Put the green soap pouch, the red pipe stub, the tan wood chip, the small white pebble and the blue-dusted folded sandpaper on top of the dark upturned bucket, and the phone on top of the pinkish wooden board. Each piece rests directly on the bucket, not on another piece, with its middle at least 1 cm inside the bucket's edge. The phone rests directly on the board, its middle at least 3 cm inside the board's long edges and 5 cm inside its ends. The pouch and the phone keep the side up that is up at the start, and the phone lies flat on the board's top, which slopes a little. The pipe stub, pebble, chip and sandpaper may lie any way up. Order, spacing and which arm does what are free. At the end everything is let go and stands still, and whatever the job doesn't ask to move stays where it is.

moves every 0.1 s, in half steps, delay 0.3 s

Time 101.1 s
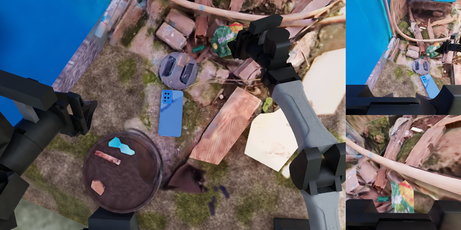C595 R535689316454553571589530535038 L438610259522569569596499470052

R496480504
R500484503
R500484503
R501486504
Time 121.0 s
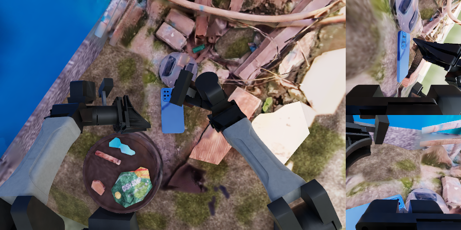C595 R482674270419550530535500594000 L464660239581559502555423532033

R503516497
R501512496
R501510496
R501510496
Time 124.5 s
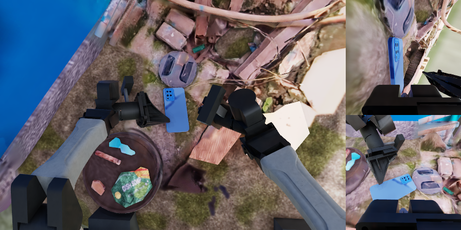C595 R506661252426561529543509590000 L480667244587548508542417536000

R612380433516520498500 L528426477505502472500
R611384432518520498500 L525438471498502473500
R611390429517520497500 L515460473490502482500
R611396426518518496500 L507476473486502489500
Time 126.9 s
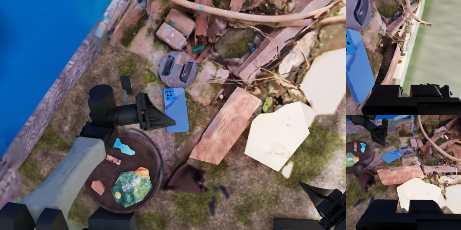C595 R561626210448569550570502571000 L487649243595526515522405523000

L486508497494504509507
L479508502499504513507
L476502516510506513500
L472504523516506515509
L468510524514506517500
L465518522512506520509
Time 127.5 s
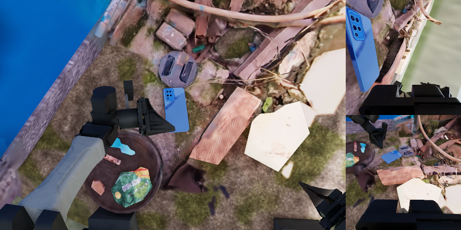C595 R561626210448569550570502571000 L486650239595531508527410535006

L462526519510506521506
L458536518506508523510
L454544513500510525506
L448558511499512530513
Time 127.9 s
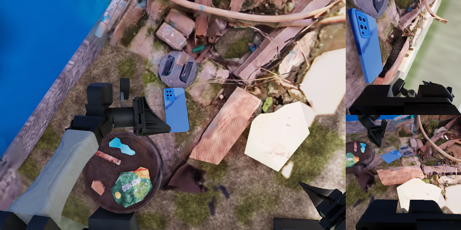C595 R561626210448569550570502571000 L482648238592538503535413536016

L444566509496514533509
L452584512500512528507
L462596516505508521500
L473584510502506516500
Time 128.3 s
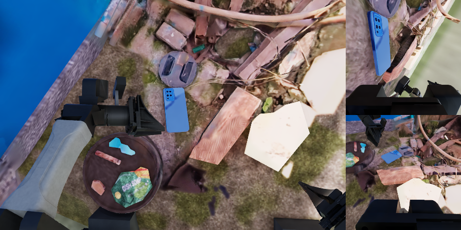C595 R561626210448569550570502571000 L476649238587548496546420539031

L486574509499504510500
L494562511502502507500
L497550511
L500546506
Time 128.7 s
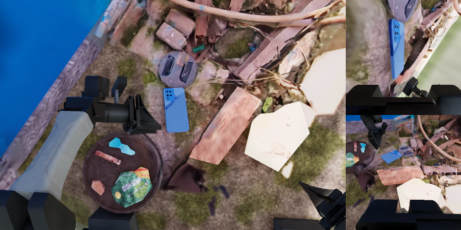C595 R561626210448569550570502571000 L472658238582556492555425538034

L503548500
L506550497492500503500
L506546491489500503500
L508546489489500503500
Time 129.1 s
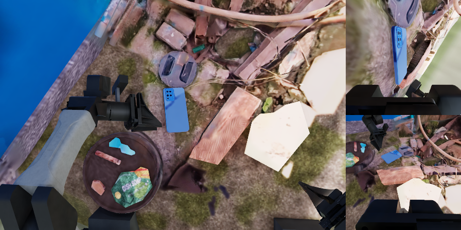C595 R561626210448569550570502571000 L472661240582558495556424534034

L510546490490500502500
L511550486489500503500
L510550481486500503500
L507546482486502503500
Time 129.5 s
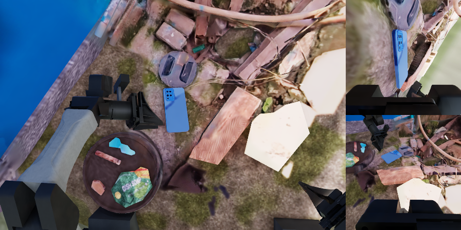C595 R561626210448569550570502571000 L473664241582558496556424533034

L503540483487502502500
L501538487489500503500
L501534487490500502500
L501534487490500502500
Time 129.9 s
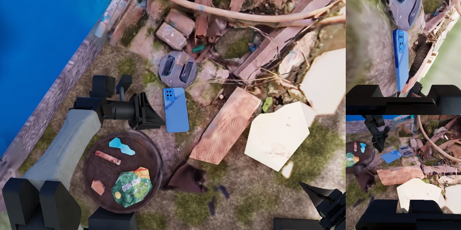C595 R561626210448569550570502571000 L474665241582558495556424534034

L501530487492502503500
L501518493
L500506497
hold
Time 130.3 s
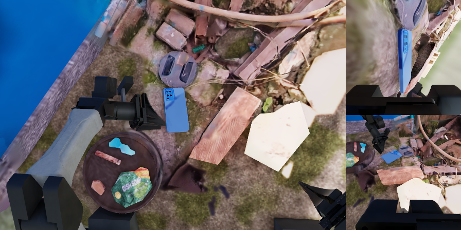C595 R561626210448569550570502571000 L474669239581558493556426536034

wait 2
L499498504
L499498504
L499498504
L499498504
L500498506
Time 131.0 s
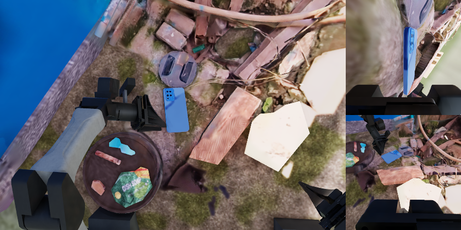C595 R561626210448569550570502571000 L474670239581558492557427537034

L500498506
L500498506
hold
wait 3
L506504500
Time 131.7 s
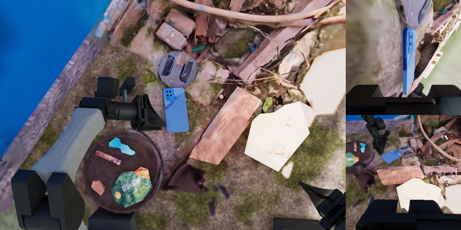C595 R561626210448569550570501571000 L474670239581558492557426536034

L513506498
L524508498
L531510497
L524510493494498500500
L520510491492496500500
L517512491492496500500
L518514487489496500500
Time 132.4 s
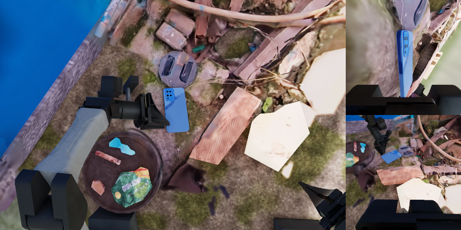C595 R561626210448569550570501571000 L478670240581559493557425533034

L518514484489498500500
L518514484489498500500
L520512486492498500500
L517510488492498500500
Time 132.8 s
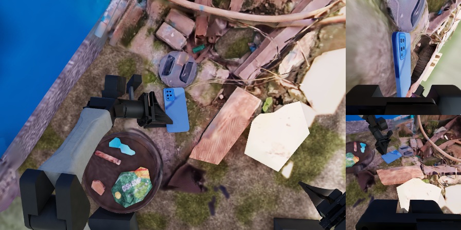C595 R561626210448569550570501571000 L480671241581559494557425534034

L511508486492498500500
L507508487493498499500
L504506487493498499500
L504506487493498499500
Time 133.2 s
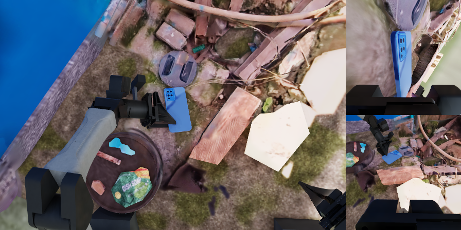C595 R561626210448569550570501571000 L482672241581559493557425534034

L505506486493498499500
L503506486493498499500
L504504487
L501500493
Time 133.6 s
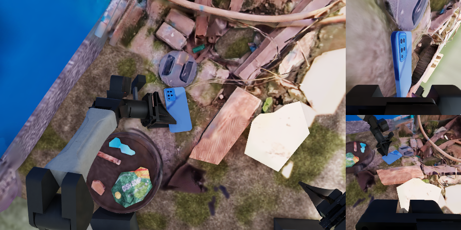C595 R561626210448569550570501571000 L483672241581559494557426535034

hold
hold
hold
hold
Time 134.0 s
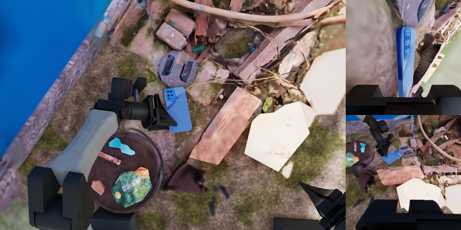C595 R561626210448569550570501571000 L483673239581559492557427538034

L500502500500500500493
L501506499496498501493
L500506497496498501488
L499508499497498500494
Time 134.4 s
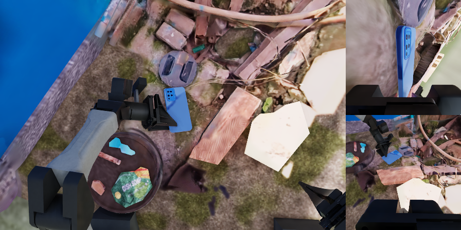C595 R561626210448569550570501571000 L483673239581558492556427538033

L499508499499500501488
L499504499499500501494
L500494503500498494490
L501486504503496489491
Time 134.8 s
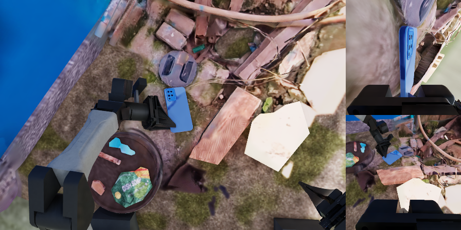C595 R561626210448569550570501571000 L483673239581558492556427539015

L504476507504492482486
L503466508504490476487
L502442507501492482488
L499418507500496489490
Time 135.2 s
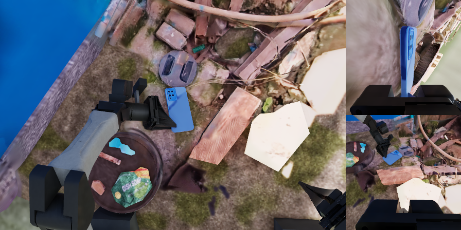C595 R561626210448569550570501571000 L484673239583555494553424538013

L509396511511498483490
L519380518525498474490
L524378518531498468490
L527376512525500466491
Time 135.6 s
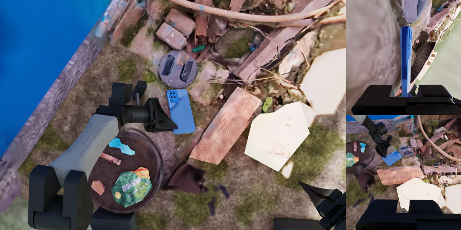C595 R561626210448569550570501571000 L485671238587549495546422541011

L530382507521502467491
L530388501517502469491
L520408497510504476491
L510424496501504484491
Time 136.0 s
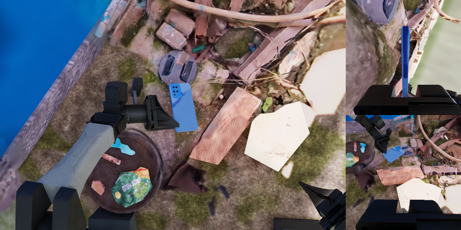C595 R561626210448569550570501571000 L488661241592539504536412530009

L503438500504504490491
L503444503508504491491
L501446504511504491491
L501446504511504491491
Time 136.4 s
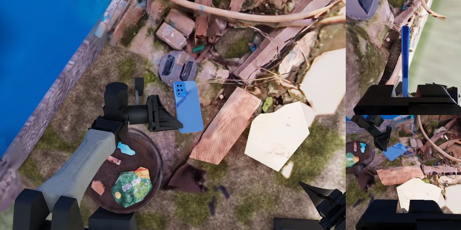C595 R561626210448569550570501571000 L491655240595531505528408528009

L501452504510502493491
L501466504508502494491
L500486503
hold
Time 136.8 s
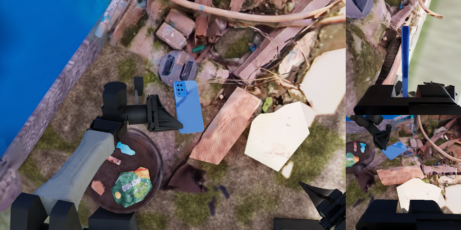C595 R561626210448569550570501571000 L491651241596529505527407526009

L500506503
L500506503
L500506503
L499506501
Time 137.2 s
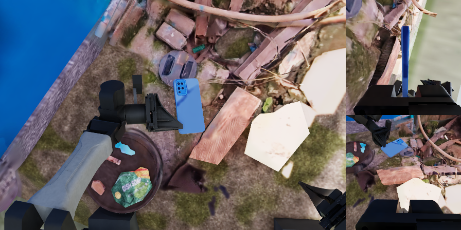C595 R561626210448569550570501571000 L492648241596527504525406524009

L499506501
L499506501
L499506501
L499506501
L499506501
L499506501
L500506500
L500506500
L500506500
L500506500
L500504500
L520508480503506500491
L538512461508512497491
L567518431513522496491
L586518408511528494491
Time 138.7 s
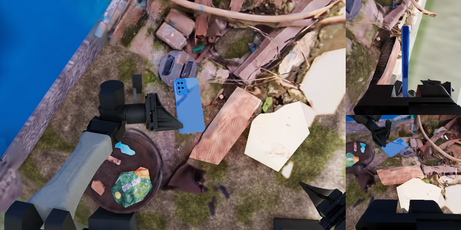C595 R561626210448569550570501571000 L492648241596526505525405521009

L589522405511528494491
L582526410508526494491
L559544434501516499491
L539566451493508502491
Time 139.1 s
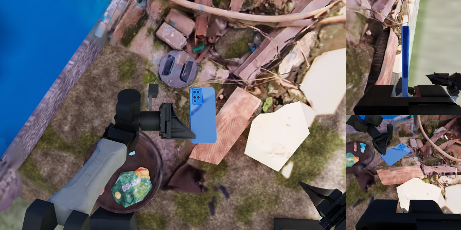C595 R561626210448569550570501571000 L503651232597523497524403508009

L521574467490500504491
L512570476489498506491
L508550486489498506491
L506538491493498504491
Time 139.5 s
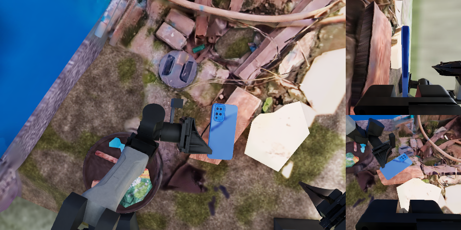C595 R561626210448569550570501571000 L513657223597520488520402498009

L504522496
L504512496
L504506496
L504506496
